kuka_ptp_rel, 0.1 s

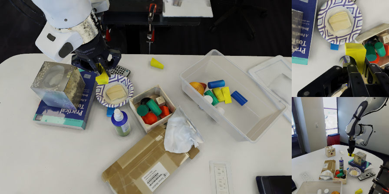R joints -2 19 -6 -134 16 149 -27, 500 -51 230, -4 11 -99, -8 99 11, 15. Camera 810 64 687, -45 0 -89, 1 100 0

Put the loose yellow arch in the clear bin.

PTP_REL {A1 0.72, A2 0.29, A3 0.82, A4 0.27, A5 -0.10, A6 0.00, A7 -0.06}
GRIP(0.0)
